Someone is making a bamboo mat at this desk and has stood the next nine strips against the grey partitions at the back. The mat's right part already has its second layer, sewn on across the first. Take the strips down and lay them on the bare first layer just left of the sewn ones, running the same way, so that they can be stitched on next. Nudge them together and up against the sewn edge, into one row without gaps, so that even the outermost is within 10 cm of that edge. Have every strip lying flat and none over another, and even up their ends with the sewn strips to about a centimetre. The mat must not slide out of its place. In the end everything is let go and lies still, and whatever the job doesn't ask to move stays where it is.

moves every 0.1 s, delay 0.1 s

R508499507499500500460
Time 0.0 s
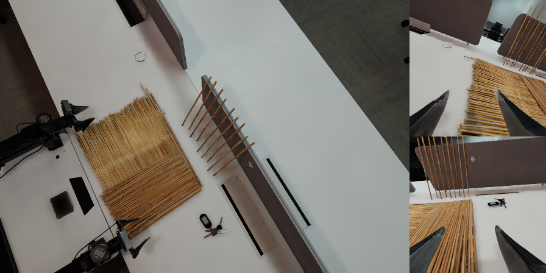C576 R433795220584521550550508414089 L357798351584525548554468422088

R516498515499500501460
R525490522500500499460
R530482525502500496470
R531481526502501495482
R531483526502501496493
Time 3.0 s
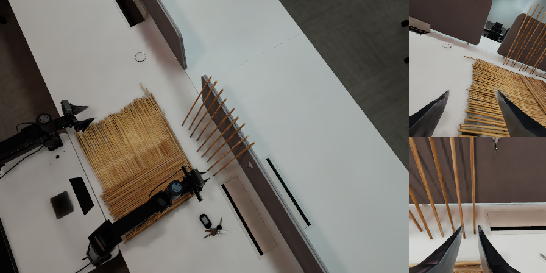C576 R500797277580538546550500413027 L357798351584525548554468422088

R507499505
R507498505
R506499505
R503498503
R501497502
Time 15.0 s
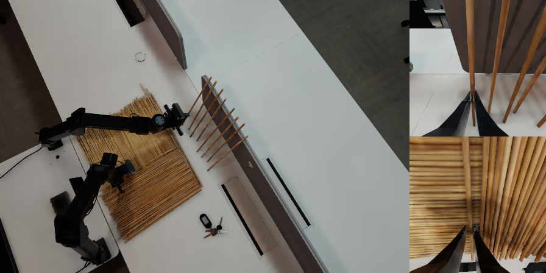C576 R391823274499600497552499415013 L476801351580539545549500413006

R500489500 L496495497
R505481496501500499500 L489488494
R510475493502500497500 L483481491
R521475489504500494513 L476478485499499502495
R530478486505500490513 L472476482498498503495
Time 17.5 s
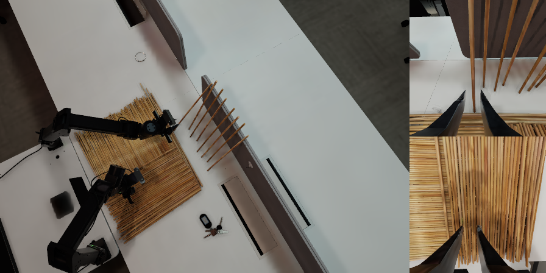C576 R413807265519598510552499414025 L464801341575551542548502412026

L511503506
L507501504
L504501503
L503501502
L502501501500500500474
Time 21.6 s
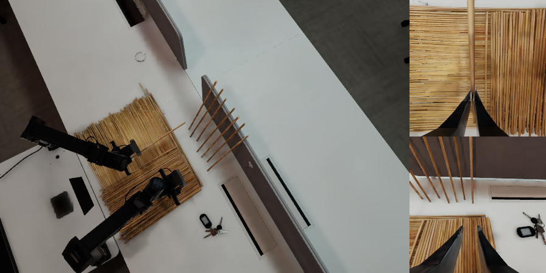C576 R476794272568563537549498413025 L408800295525596515551500414006

R521495514505499494500 L477507484496499508495
R521496514505499493500 L478508486497499508495
R525497517506499492500 L474512482496499509495
R528498519506499491500 L470515479495499511495
R520496514505498494500 L478511484496499508495
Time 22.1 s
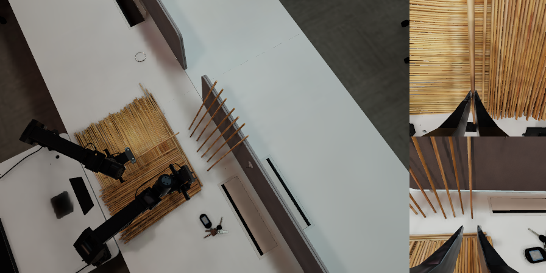C576 R489794278575552541549498413025 L397806284512599506551499414006

R517497512505498494500 L482511490498498507495
R515498512505499494500 L484513492499498506495
R514501512504499495500 L484513492499499506495
R512499510504499496500 L487511493499499505495
R511498509503499496500 L489509495499499504495
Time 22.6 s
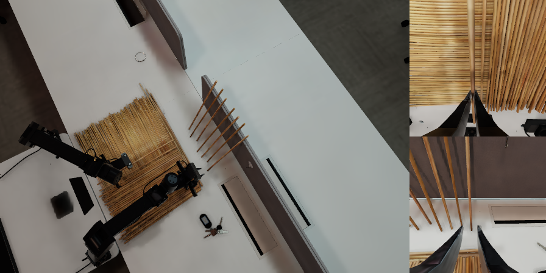C576 R494795282578546543549498413025 L392810280505600503552499415006

R508498508503499496500 L490508496499499503495
R507498507503499497500 L491507497499500503495
R507498506503499497500 L492505497
R508498506503499497500 L492505497500500503495
R507499506502499497500 L492505497500499503495
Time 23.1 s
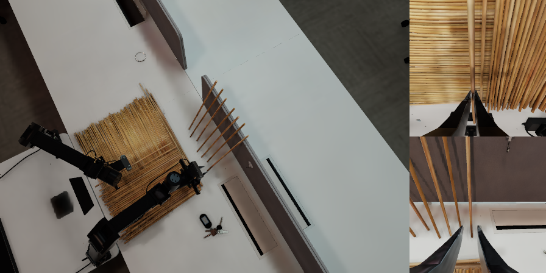C576 R498796284580542543549498413025 L389813278502600500552499415006

R504498506502498498500 L494504499
R502498505 L495503500
R501497504 L496502501
R501497504 L496502501
R500498504 L496502501
R500498504 L496502501
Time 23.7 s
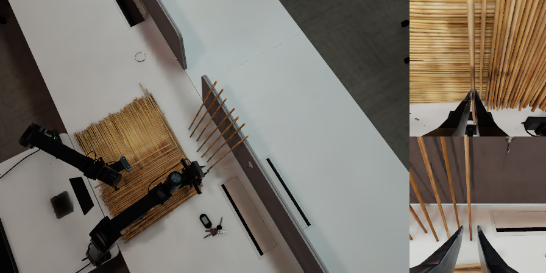C576 R499796284580541544549498413025 L389813277502600500553499415006

R500499503 L496501501
R500499501 L497501501
L498500501
hold
hold
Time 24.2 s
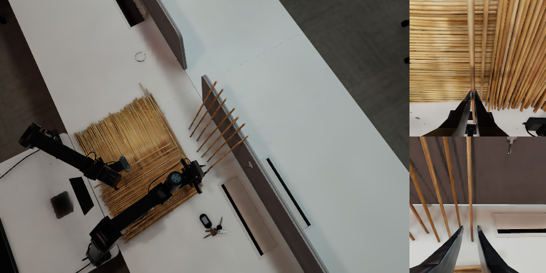C576 R499795285580540545550499413025 L388814277500600501553500415006

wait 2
R510505506 L503508501
R520510511 L506517502
R522515511 L508521501
R520515510 L508519501499499500495
R515511508 L506513500
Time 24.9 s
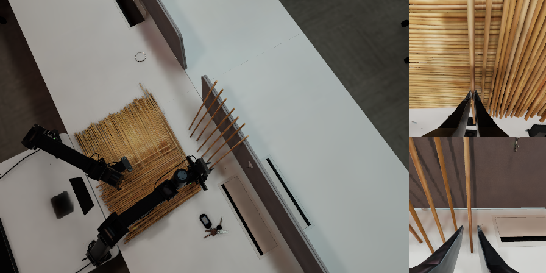C576 R507799289580539545550499413025 L389820278499600501554501416006

R510509506 L504510499
R506507503 L502506499
R503505502 L502505499
R501503501 L501503499
R500503500 L501502499
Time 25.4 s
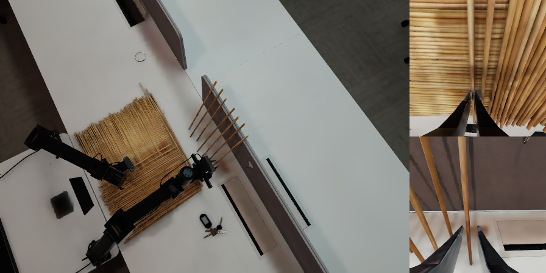C576 R510800291580539545550499413025 L390823278500600501555501416006

R500504500499500501475 L501501499500501500514
R500504500499500501475 L501501499500501500507
R499504500499500501487
R499503499499500501495
R499503499499500501495
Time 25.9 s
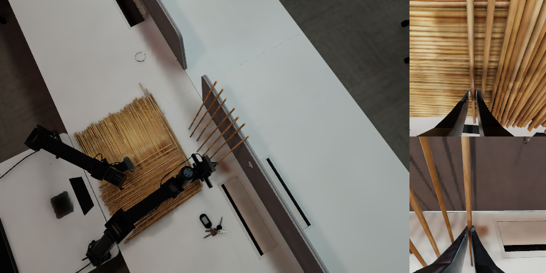C576 R510800291580539545550499413006 L390823278499600501554501416013

R499503499499500501495
R499503499
R498499498 L500495500
R496495497 L500489500
R488487494 L500483505
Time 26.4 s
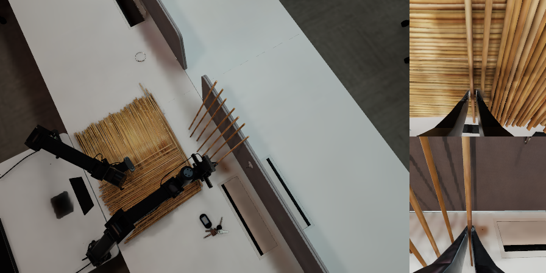C576 R509801290579541545550498413006 L390822278499600501554501416013

R482479491 L500479509500500499500
R473476491500500501495 L501479517501500496513
R467476492500500503495 L503481524503500495513
R464481491499500505495 L504483529505500494508
R475486493499501503495 L502489522504500496500
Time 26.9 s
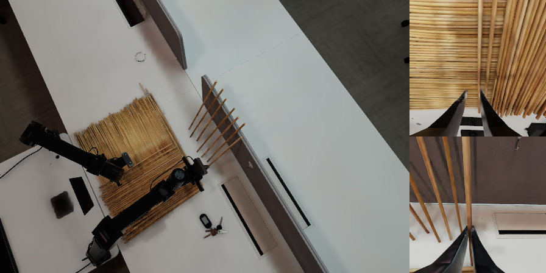C576 R497795286576548545551498414006 L391814285505600503554500416025

R475490494498501505495 L502491522504500496500
R469494493496501507495 L503491526504501495500
R462494494495501509495 L505489529504501493500
R472493496497501506495 L505491523503500494500
R472497496497502507495 L505492522503501495500
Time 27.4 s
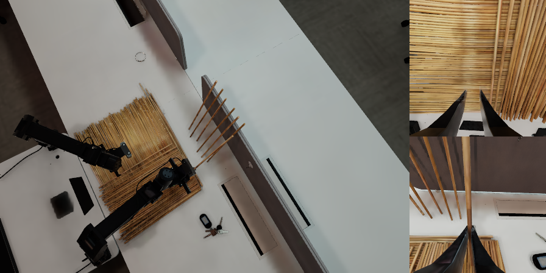C576 R482792283569559541552498415006 L392810296511599507554500416025

R468499495496502508495 L505492525504501494500
R462498496495501510495 L506491530504501493500
R472497498497501507495 L505493523503500494500
R473499497497502507495 L505493523503500495500
R469499498496502507495 L505493526504501494500
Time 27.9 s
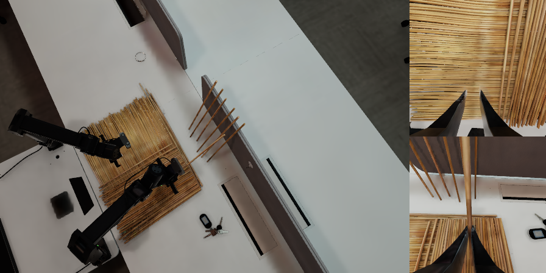C576 R468794281560572535552498415006 L393807305518598510553500415025

R462499499496501508495 L506491531505501493500
R473498499497501506495 L506493523504501494500
R474499499497502506495 L506494522503501495500
R469500500496502507495 L506494526504500494500
R462501501496501508495 L506492531504500493500
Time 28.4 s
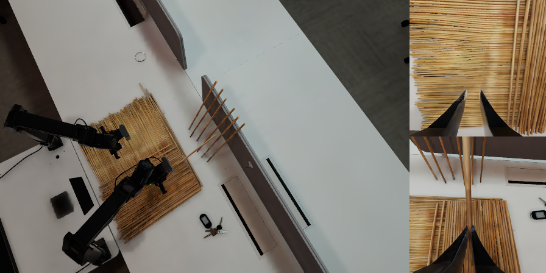C576 R452796281550582528552498415006 L394804317525596515552500415025

R473499500497501506495 L505493523504500494500
R474500500497502506495 L506494523504501494500
R469502502497502507495 L506494526504501494500
R462505503496501508495 L506492531504500493500
R473504502497501506495 L505493522503500494500
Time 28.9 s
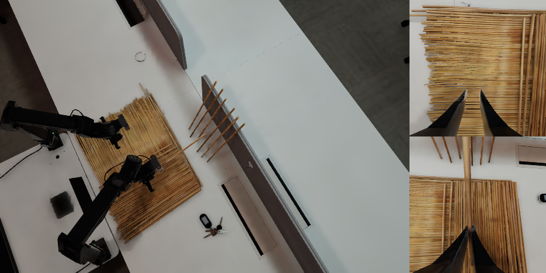C576 R435798281539590521553497415006 L396802330533593519552500415025

R473505502497501507495 L506494522503501494500
R469507503496501508495 L506494526504501494500
R461509504495501509495 L507492530504501493500
R471507502496501507495 L506493521503501494500
R472507502497501507495 L506494521503501494500
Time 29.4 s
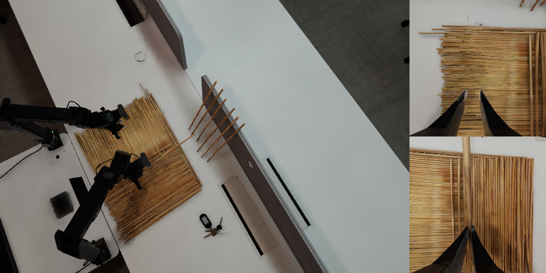C576 R422801282528595515553497416006 L397800340538589523552500414025

R469508503497501508495 L506494525503501493500
R462511504495501509495 L507492530503501492500
R472508503496501507495 L507493521503501494500
R473509502496502507495 L507493521503501494500
R469511503496501507495 L507493524503501493500
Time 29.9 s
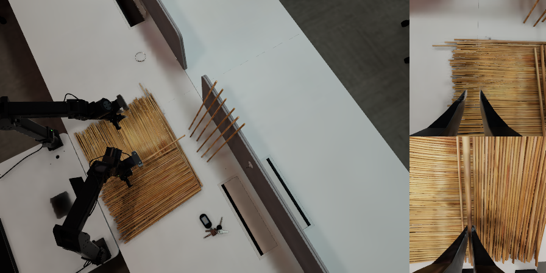C576 R407805282516598507553498415006 L399798352545585526550500414025

R463513503496501509495 L506493529504501493500
R472510502497501507495 L506493521503501494500
R479510501497501505495 L506494518503501494500
R483511500498501504495 L506494516502501495500
R483511499498501504495 L505494516502501495500
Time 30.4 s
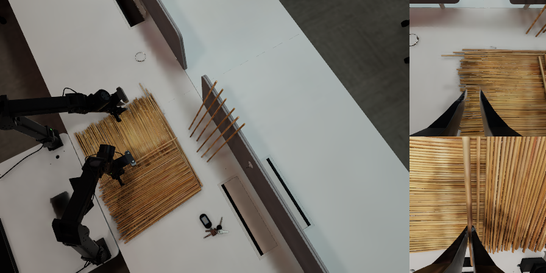C576 R396810283507600502553498415006 L400797361550582529550500413025

R486509500498501504495 L505495513502501496500
R488508500499500503495 L506495511502500496500
R490507500499500502495 L505496509502500496500
R492505500499500502495 L505496508502500496500
R493505501 L505496508502500496500
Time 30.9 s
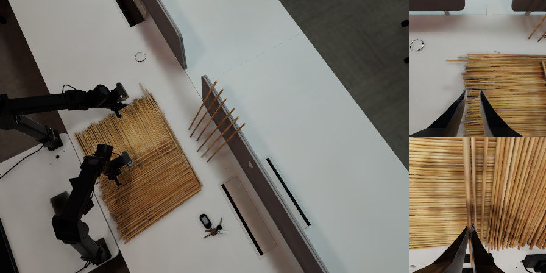C576 R391813282502600499553498415006 L400796365553579530550500413025

R493505500499501502495 L504496508501500497500
R492505500 L503497508501500497500
R494504500 L503497506
R496503501 L504496504
R499502501 L503497502
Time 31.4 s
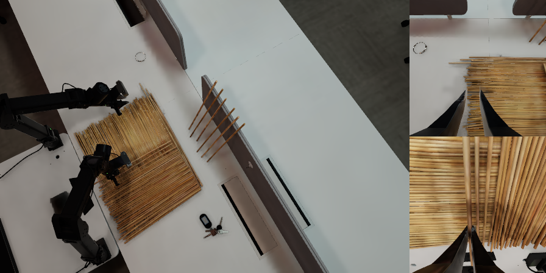C576 R388815282501600498553498415006 L401796367554578531550500413025

L503497502
L503497502
L503497502
L502498501
L502499501
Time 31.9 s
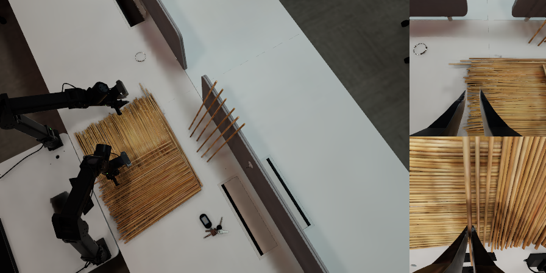C576 R388815282501600498552498415006 L401795367555577531550500413025

L501499500
hold
hold
R498507499
R496514498500499501495
R495516498
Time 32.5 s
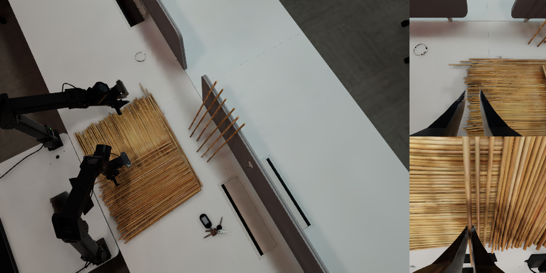C576 R387819281500600498553498415006 L401795368555577531550499413025

R496514500
R497510501
R499508502
R500504501
R500503501
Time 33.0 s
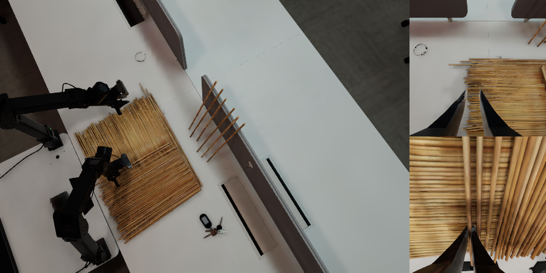C576 R387823281500600498553498415006 L401795368555577531550499413025

hold
hold
R500500500500500500514
R500500500500500500507
hold
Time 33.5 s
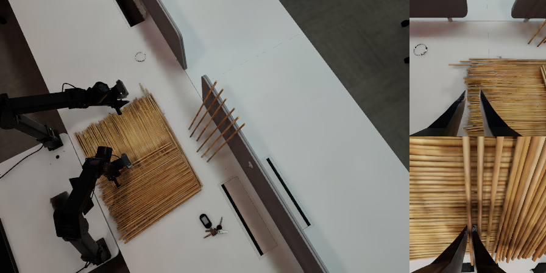C576 R387823281500600498553499415015 L401795368555577531550499413025

hold
hold
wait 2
R500494500
R499489500
R505481497 L507499495501500499500
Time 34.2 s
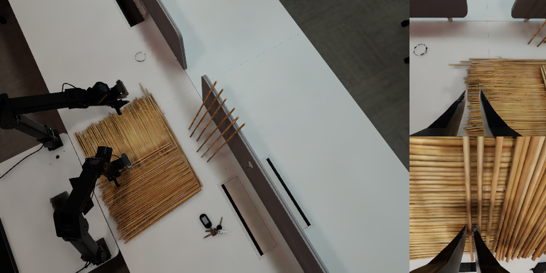C576 R387821281500600498553498415013 L402795367555577531550500413025

R511475495501500498500 L515498489502500497500
R522474491503500495513 L523497484502500495500
R531477488504500493513 L526497483502499494500
R536480485504500491508 L527496482503499493500
R537483485504500491500 L527496483503499493500
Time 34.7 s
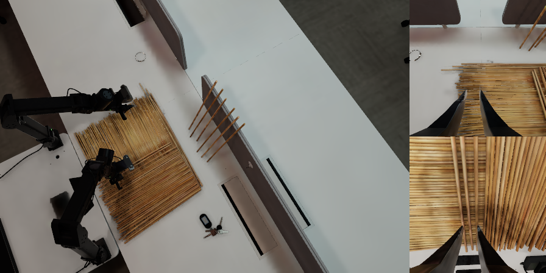C576 R396813277506600502551498414025 L411794360560573533548500412025

R537485486505499491500 L528496483503498493500
R538486487505499491500 L528496484503498493500
R525490493504499493500 L518497490502498496500
R526491492503499493500 L518497491502498496500
R530491489504499493500 L523497489503498495500
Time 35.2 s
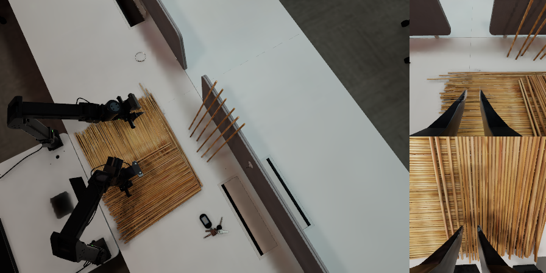C576 R409808272515599507551499414025 L421793353565566537549500413025

R539488486505499491500 L528498484503499494500
R526490493504499493500 L518498490502499495500
R525491493503499493500 L518497492502499495500
R530491489504499492500 L523497490503499494500
R540489485505500490500 L529498485503499494500
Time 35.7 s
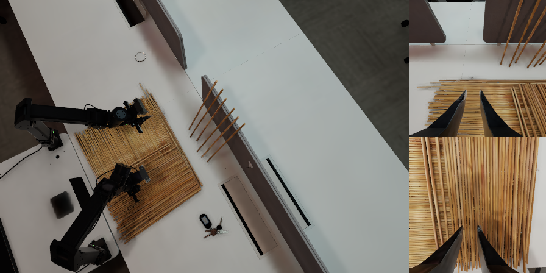C576 R422805266524596513550499414025 L432792347570560539549500413025

R527491492503499493500 L519498490502499496500
R526492493503499493500 L519497493502498495500
R530491490504499493500 L524498491502498494500
R539489487505500491500 L529499488503499494500
R525491494504499493500 L519499491502499496500
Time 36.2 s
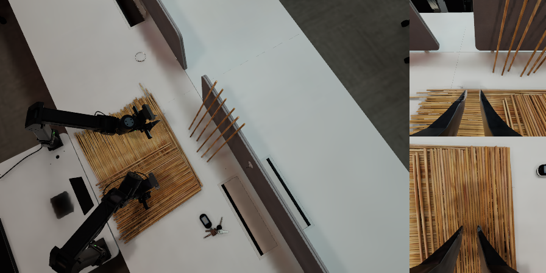C576 R438802260534592518549499413025 L444792340574553541548500413025

R524492494504498493500 L519498494502499495500
R530492490504498493500 L525499493503499494500
R539490487505499491500 L531500491503499494500
R525491494504499493500 L520500493502499496500
R524491494504498493500 L520500497502499496500
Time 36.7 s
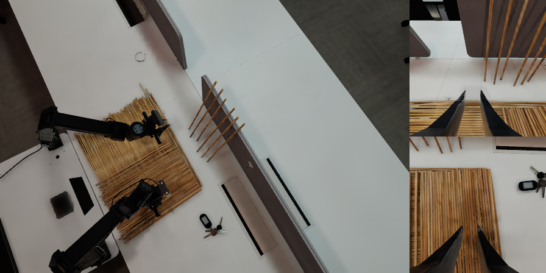C576 R449800255541588522549499413025 L454793337577547543549499413025

R530491491505499493500 L526500498503499494500
R536490488505500492500 L529503497503499494500
R525491494504499493500 L520502497503500496500
R520493496503498494500 L516501501502500497500
R519495496503498495500 L515501504502499496500
